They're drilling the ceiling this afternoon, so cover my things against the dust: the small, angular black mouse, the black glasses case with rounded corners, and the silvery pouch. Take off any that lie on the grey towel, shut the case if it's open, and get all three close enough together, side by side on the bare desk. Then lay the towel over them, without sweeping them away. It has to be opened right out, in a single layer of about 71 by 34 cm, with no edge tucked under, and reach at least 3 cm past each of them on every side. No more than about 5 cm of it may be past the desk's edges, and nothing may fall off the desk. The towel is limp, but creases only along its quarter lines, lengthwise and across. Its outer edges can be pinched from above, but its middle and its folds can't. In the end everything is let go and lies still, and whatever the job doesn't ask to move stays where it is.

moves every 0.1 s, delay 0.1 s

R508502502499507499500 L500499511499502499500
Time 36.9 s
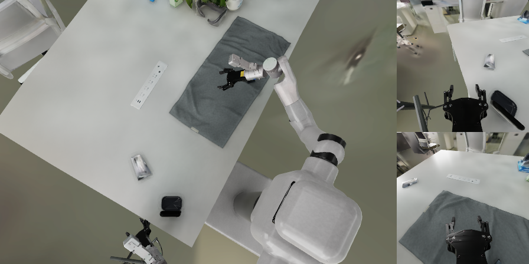C576 R523780383419558507510503599070e618765315 L432782215440557556568500573070e541776165

R517504505499513498500 L500499523498504498500
R526508505498520497500 L499497538497507498500
R532510506497525496500e506511466 L499497546496508498500
R534511504496526497500e500512464 L499498549496509498500
R534511504497526497500 L498500549496508497500
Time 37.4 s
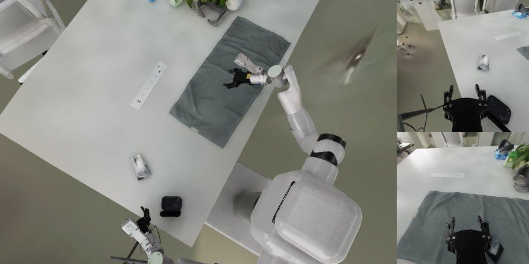C576 R534783387428563530541504591070e619769305 L432782230448562558575501566070e532775168

R534510505497526497500 L498506547496508497500
R533509504496526497500 L498509548496508498500
R532509505496526497500 L499514546496508498500e481496529
R530508505497526498500 L500516547497508497500e483496532
R529507505497526499500 L500517548497508496500
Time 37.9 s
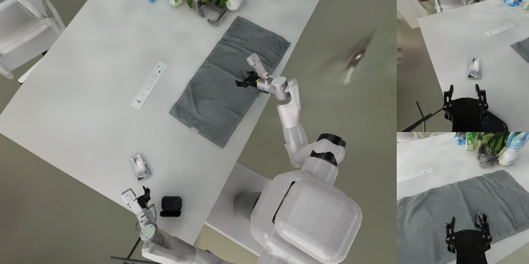C576 R554788391455570556579501562070e609773289 L431788253459569559583502556070e520772177

R525507503496526500500 L499517546497508497500
R519507505500519502500 L499513539497507498500
R508504502501509502500 L500506521498503499500
R505503499 L500500507
hold
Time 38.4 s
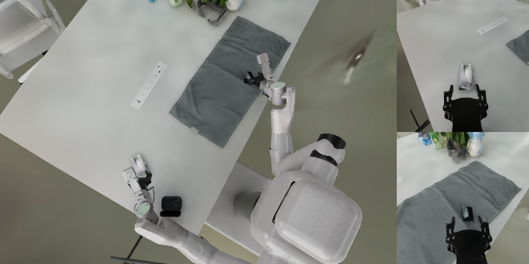C576 R565791394475571566594501534070e591773279 L431794269468573560588500547070e513769188

hold
hold
L499503508500501500500
L497507515500502499500
L496511523500503499500
L495513527500503499500
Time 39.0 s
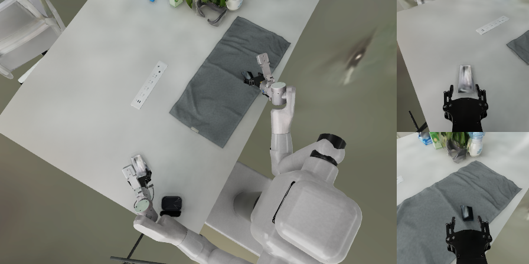C576 R565791394475571566594501534070e591773279 L430796273469574560589500546070e513768190

L496515523
L496516517499502500500
L497518511
L498518508
L499515506
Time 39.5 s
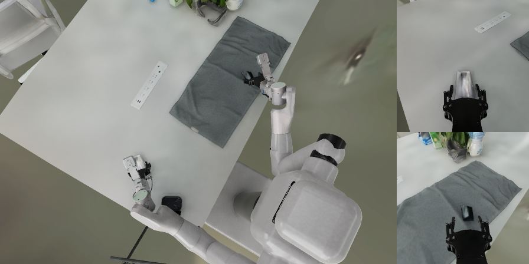C576 R565791394475571566594501534070e591773279 L428804281471574560590500543070e511766198

L499511504
L499507503
L499505502
L499502502e496498497
Le496499496
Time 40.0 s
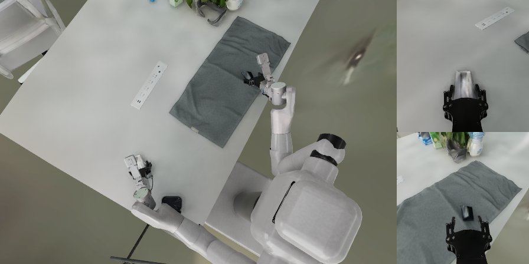C576 R565791394475571566594501534070e591773279 L427809283471574560590500543070e511766199

L498500498
hold
hold
hold
L500500500500500500460
L500500500500500500460
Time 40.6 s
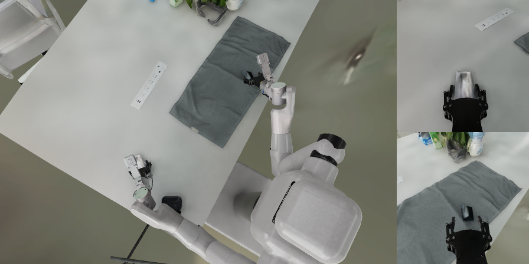C576 R565791394475571566594501534070e591773279 L427809283471574560590500543065e510765198

L500500500501500500460
L500500500500500500460
L500500500500500500460
L500500500500500500460
hold
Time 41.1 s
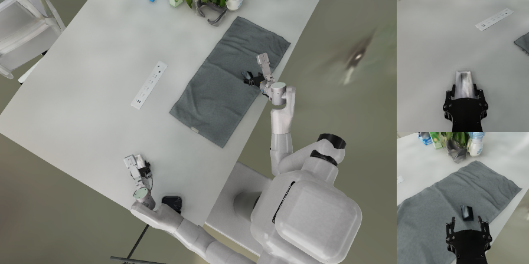C576 R565791394475571566594501534070e591773279 L427809283471574561590500543056e510765198

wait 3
L500489500
L500477500
L507463503500505500490
L515456505500511501490
L527469508500519502490
L538487510500526502490
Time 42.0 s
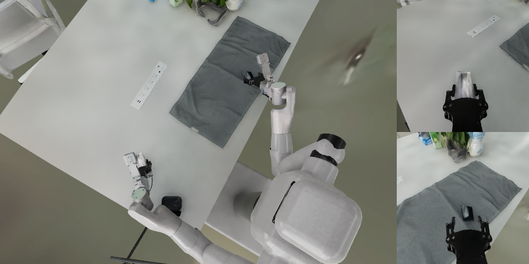C576 R565791394475571566594501534070e591773279 L433796284479574564594499533056e506763195

L544498510500528500490
L544499510500528500490
L543499510499528501490e482485490
L544500510499528501490e480482494
L533513506499523501490
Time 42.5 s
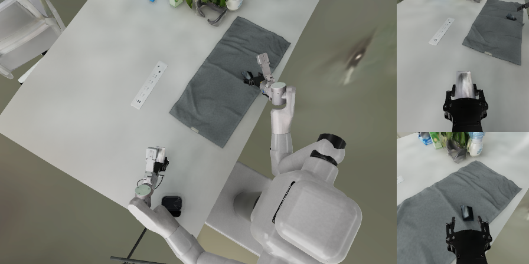C576 R565791394475571566594501534070e591773279 L455793291512573567599499483056e500759189

L526525505499517501490
L515531503499509500490
L507530502500503499490e497497500
L502523500e495495496
L499516497
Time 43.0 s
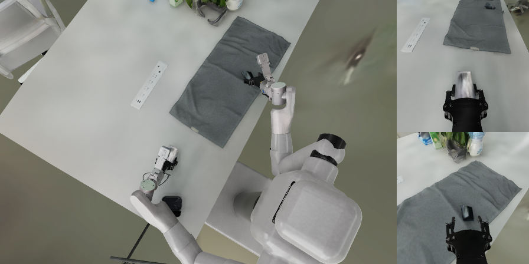C576 R565791394475571566594501534070e591773279 L464805293525573563593500463056e498756190

L499507500
L500505501
L502502502
L502501501e496496498
Le496496498
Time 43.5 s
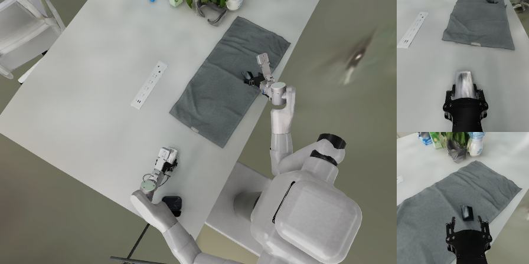C576 R565791394475571566594501534070e591773279 L464808292525574563593500464056e497755189

hold
hold
hold
L500499501500500500515
L500499501500500500515
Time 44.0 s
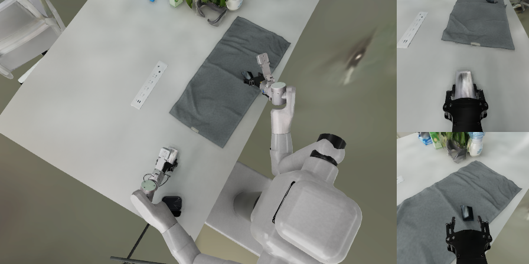C576 R565791394475571566594501534070e591773279 L464809292525574563593500463057e496755189

L501499501500500500513
hold
hold
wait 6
L499488498
L498475496
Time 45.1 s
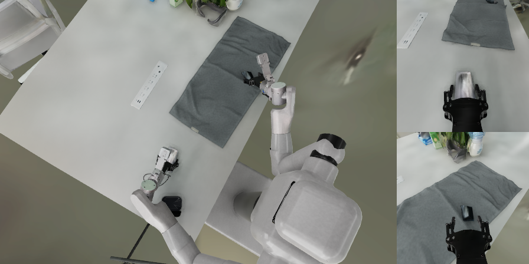C576 R565791394475571566594501534070e591773279 L464808292525574563593500463070e495754188

L495460489500502501500
L492451484500505502500
L489460468499514507500e477469475
L487473455499521510500e476464471
L484489444496524511500
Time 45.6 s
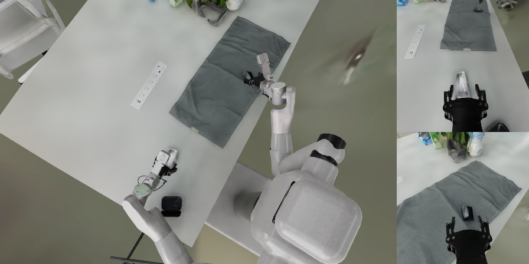C576 R565791394475571566594501534070e591773279 L464790283531575558586503450070e489745181

L486494445497525511500
L485498443496526512500
L485498443495526511500e485441481
L484497443495525512500
L484496443496525512500
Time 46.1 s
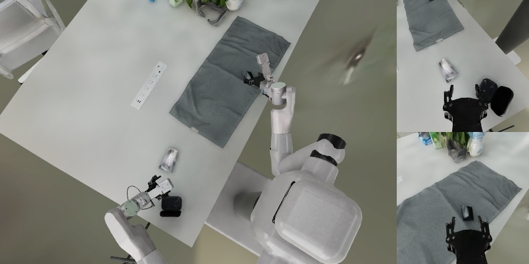C576 R565791394475571566594501534070e591773279 L460788257540583538552513415070e480722170

L487496445497525511500
L487496445496526511500
L489496454497522509500e502472490
L490496463498517508500
L493497474498511505500
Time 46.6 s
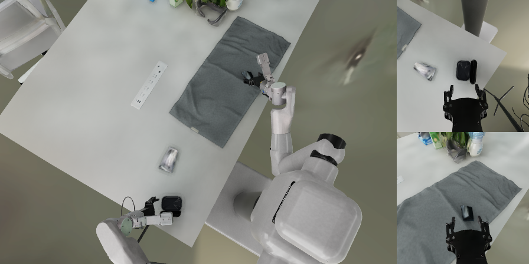C576 R565791394475571566594501534070e591773279 L455787232537591517509514401070e480705164

L496497483499508503500
L498498492500504502500
L499499496e501492500
L499500498e500493502
L498499498
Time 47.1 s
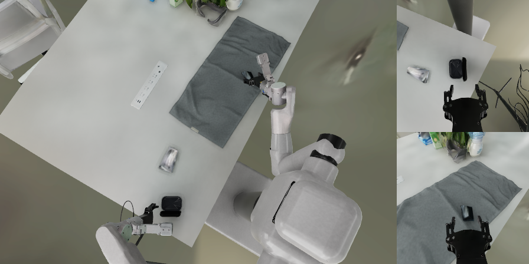C576 R565791394475571566594501534070e591773279 L454786226535593513499514401070e481702162

hold
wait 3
L507504500
L515508500500499500500
L521514499
L523517499501499499500e503494492
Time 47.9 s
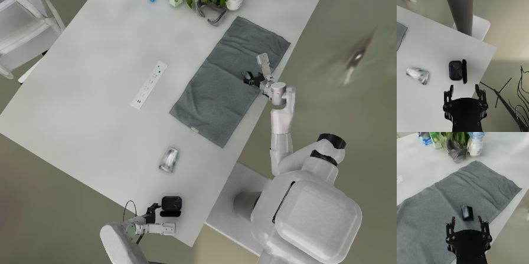C576 R565791394475571566594501534070e591773279 L457788226534593513500514401070e481701160

L521519500e502493497
L514517498
L510514500
L509512500
L507509500
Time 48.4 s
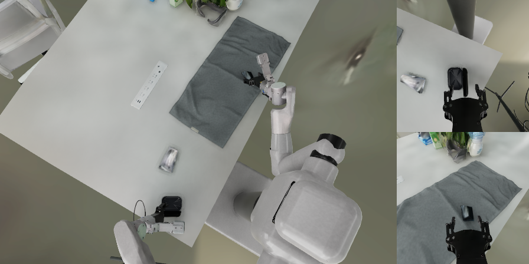C576 R565791394475571566594501534070e591773279 L465796227534593514500515401070e482700159

L505507500e500495503
L503504499e500494503
L501501498
hold
hold
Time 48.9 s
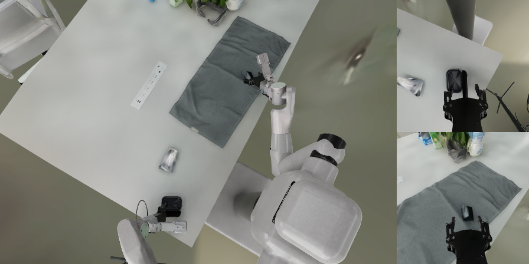C576 R565791394475571566594501534070e591773279 L466798227534593514500515401070e481700160

hold
L501500500500500500460
L501500500500500500460
L500500500500499500460
L499500500500499500461
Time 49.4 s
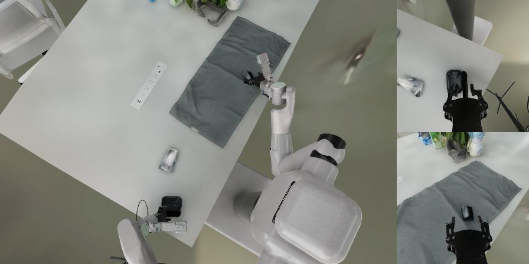C576 R565791394475571566594501534070e591773279 L466798227535593514500515401034e481700160

L500500500500500500472
L500500500500500500486
L500500500500500500486
L500500500500500500486
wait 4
L500489500
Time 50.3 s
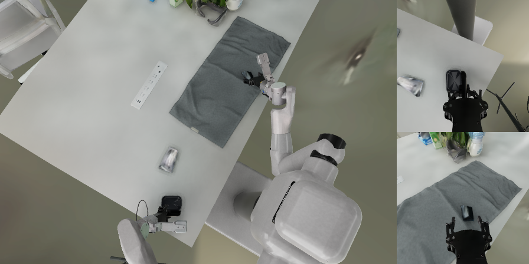C576 R565791394475571566594501534070e591773279 L466798227535593514501515401015e482699159

L500477500
L502465507501494501490
L506458514501488501490
L512470524501481501490
L516486530501475501490
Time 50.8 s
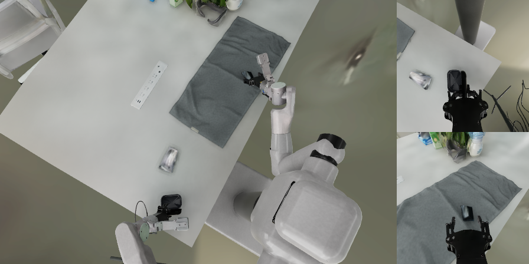C576 R565791394475571566594501534070e591773279 L468785230532593518514514402015e484695156

L521496531500473500490
L521497530500473500490
L521498531501473500490
L521498531501474500490
L521498530500474499490
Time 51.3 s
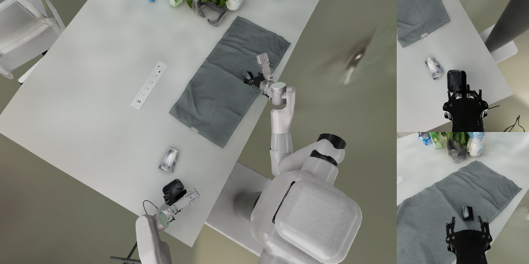C576 R565791394475571566594501534070e591773279 L477783246519593532561515422015e484693155

L523499531500474499490
L523500531500474500490
L524500530500474500490
L525500531500474499490e489533526
L525501531500475499490e489543531
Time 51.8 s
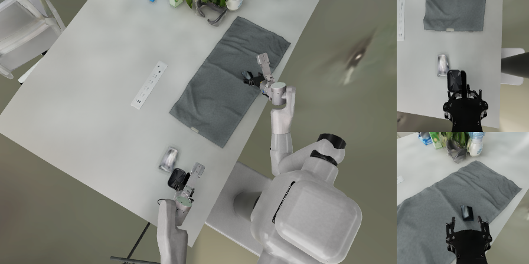C576 R565791394475571566594501534070e591773279 L485782261500593537592515463015e481698162

L526504532500475499490
L526506533500473499490
L521521525500479499490e496515543
L515536517499484499490e498511537
L508539504497494498490
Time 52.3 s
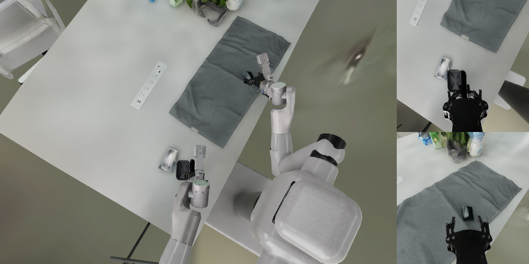C576 R565791394475571566594501534070e591773279 L493786275487592537599514500015e478711176

L501532499498499495490
L495517500500500484490
L491507499500500475490
L481500499500498473490e499490491
L482500500500498473490e499489501
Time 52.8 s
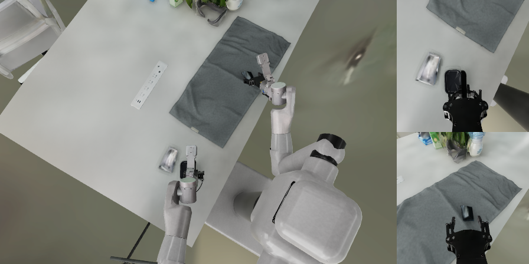C576 R565791394475571566594501534070e591773279 L494797275512593535599487500015e478715178

L480502499500498473490
L482504500500498473490
L485505500500498478490
L489507500499499482490
L493506500499500488490
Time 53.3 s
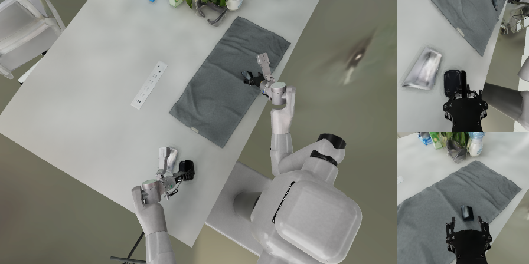C576 R565791394475571566594501534070e591773279 L488797275552577536583444501015e478714183

L495505500499500492490
L498503500500500496490
L499503500
hold
hold
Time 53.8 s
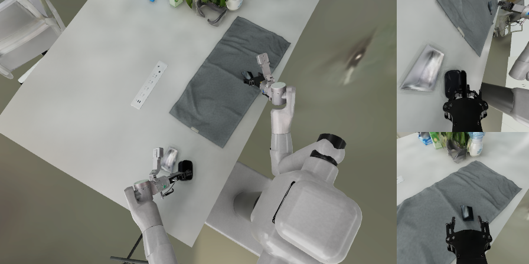C576 R565791394475571566594501534070e591773279 L486798275560572536576436501015e478716188

hold
L501501500500500500516
L501500500500500500516
L501500500500500500514
hold
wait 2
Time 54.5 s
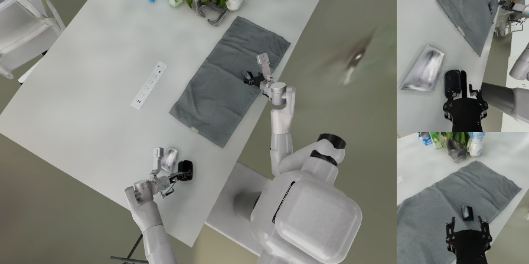C576 R565791394475571566594501534070e591773279 L486798275560572536577436501030e478715188

hold
L495493498
L489486496500500502500
L490478497500500507500
L496473500500500511500
L512473507500500514500
L524476512501501516500
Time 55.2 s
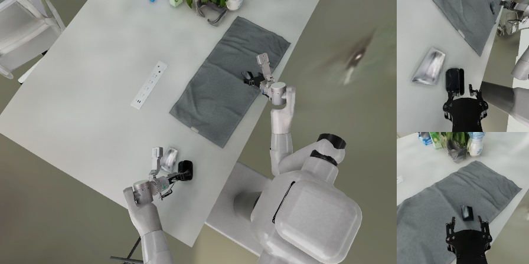C576 R565791394475571566594501534070e591773279 L484791274551578536583445503030e477711184

L527496510501502519500
L520515506500501522500e500497497
L508525500499501521500e500496503
L494525498499502521500
L487522499500501518500
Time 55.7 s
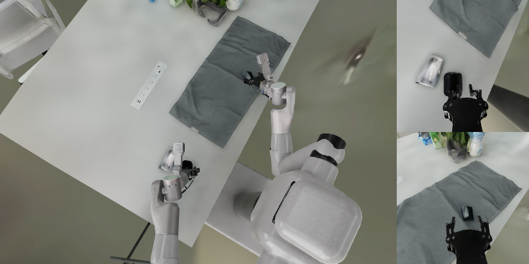C576 R565791394475571566594501534070e591773279 L490794278519592536598479503030e477709180

L490521499499501515500
L493517499499501510500
L495513500500501505500
L494509500
L495507499499500502500e500497504
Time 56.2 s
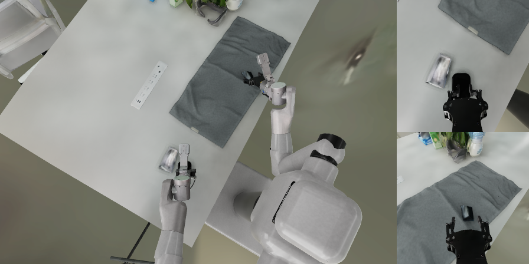C576 R565791394475571566594501534070e591773279 L485802278501594535600498503030e477711182

L497505500e500495505
L497505499
L498505498
L498505497
L499505496
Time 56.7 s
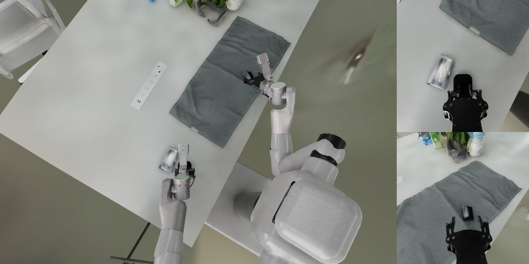C576 R565791394475571566594501534070e591773279 L484803278500593536600499503030e477709183

L499505496
L499504496
L499504496
L499505496
L499505496
R500504501501499500500 L498494493
R501508503503498500500 L497483490
R504514504504496500500 L495468488
R506517505504495501500 L494457489
R506518504503497501500 L479464479503500501500
R505517504502498500500 L464475469504500501500
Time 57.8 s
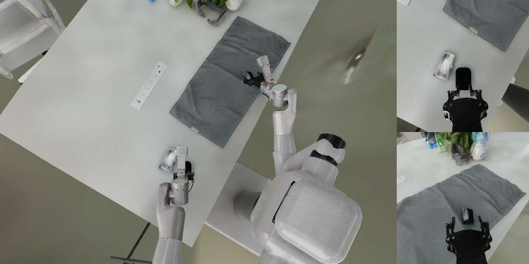C576 R565795396470566569592501540070e595773277 L482791272500594534600499502030e478704176

R503515503 L453486458504499501500
R502513504501499500500 L451490457504499501500
R501510504e515501502 L450493456504498500500
R501510503e517502504 L449493457504498500500
R502511503 L449493456504498501500
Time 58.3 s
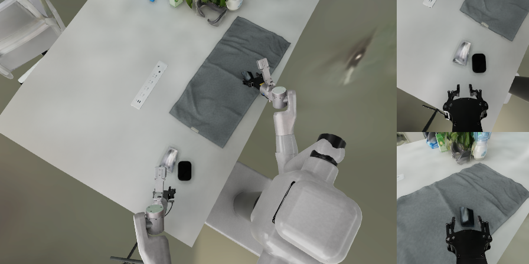C576 R565801398467564569591501541070e598774276 L461785253501591542600499501030e483699156

R500510504 L449492456504498501500e513505473
R499509504 L449493456504498501500e511508478
R499508505e512501505 L450493457505498500500
R499507504e516501506 L458495463504498500500
R501507503 L464497468
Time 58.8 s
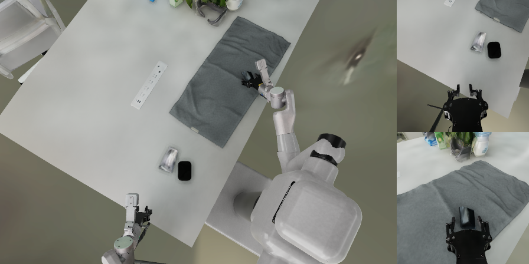C576 R565806400468564569591501541070e602774277 L437781232500587549600499502030e488700145

R501505502 L476498479501499500500
R501502502 L483498485
Re510500503 L492500493
Re510500503 L497501497e500504499
R502501500 Le501504498
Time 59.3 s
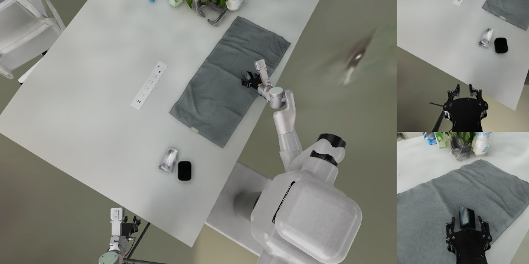C576 R564807400468564569591501542070e605774279 L428780224499587550600500503030e489701144

hold
hold
hold
R500500500500500500460
R500500500500500500460
